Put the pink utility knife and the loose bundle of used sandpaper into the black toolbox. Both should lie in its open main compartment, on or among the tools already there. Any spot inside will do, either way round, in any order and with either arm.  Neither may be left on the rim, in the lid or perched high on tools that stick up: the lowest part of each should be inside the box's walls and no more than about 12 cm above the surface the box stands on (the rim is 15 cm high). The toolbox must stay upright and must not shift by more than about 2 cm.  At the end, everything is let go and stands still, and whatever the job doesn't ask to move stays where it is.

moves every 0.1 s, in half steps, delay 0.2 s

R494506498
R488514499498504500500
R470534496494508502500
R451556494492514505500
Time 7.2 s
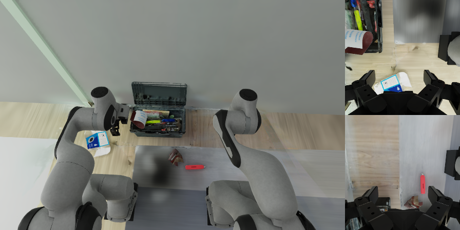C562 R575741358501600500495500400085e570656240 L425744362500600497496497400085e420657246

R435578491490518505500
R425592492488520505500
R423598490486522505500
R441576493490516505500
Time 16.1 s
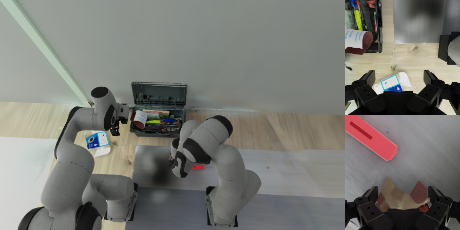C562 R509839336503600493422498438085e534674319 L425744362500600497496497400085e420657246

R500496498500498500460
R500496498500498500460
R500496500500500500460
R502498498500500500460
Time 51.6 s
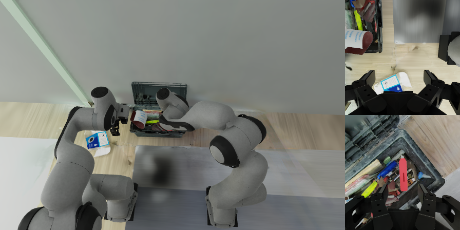C562 R497779399512598514576500435052e557659312 L425744362500600497496497400085e420657246

hold
hold
hold
hold
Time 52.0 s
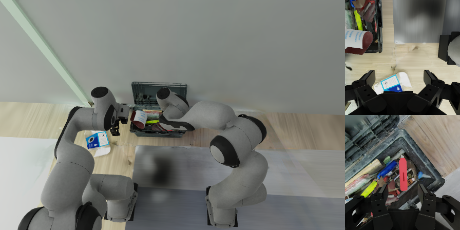C562 R497779399512598514576500435052e557659312 L425744362500600497496497400085e420657246

hold
hold
hold
hold
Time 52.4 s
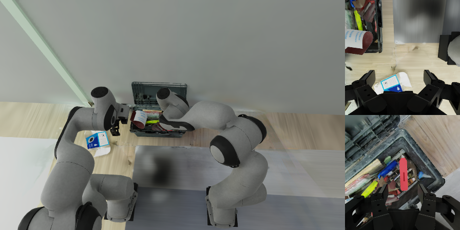C562 R497779399512598514576500435052e557659312 L425744362500600497496497400085e420657246

hold
hold
hold
hold
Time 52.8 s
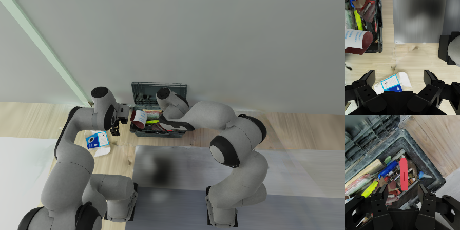C562 R497779399512598514576500435052e557659312 L425744362500600497496497400085e420657246

hold
hold
hold
hold
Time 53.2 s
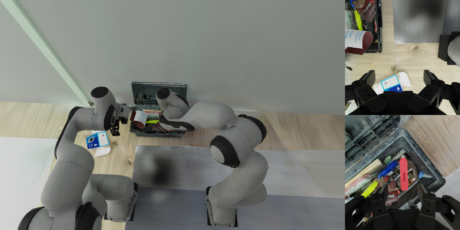C562 R497779399512598514576500435052e557659312 L425744362500600497496497400085e420657246

done
